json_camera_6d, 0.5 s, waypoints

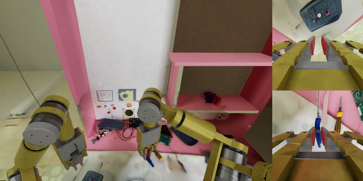R 50 313 622, -1 85 53, 90 -23 37, 14. L -248 314 550, -11 79 60, -70 37 -61, 17. Base. Camera 653, 0 -85 -53
{"right": {"position": [0.050, 0.313, 0.622], "rotation": [-0.438, -0.484, 0.758, 0.899, -0.227, 0.375], "gripper": 0.014}, "left": {"position": [-0.248, 0.314, 0.550], "rotation": [0.704, 0.491, -0.513, -0.702, 0.370, -0.609], "gripper": 0.017}, "base": [0.000, 0.000, 0.000]}

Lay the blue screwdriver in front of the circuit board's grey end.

{"right": {"position": [0.035, 0.320, 0.633], "rotation": [-0.430, -0.485, 0.761, 0.903, -0.222, 0.369], "gripper": 0.008}, "left": {"position": [-0.248, 0.314, 0.550], "rotation": [0.704, 0.491, -0.513, -0.702, 0.370, -0.609], "gripper": 0.018}, "base": [0.000, 0.000, 0.000]}
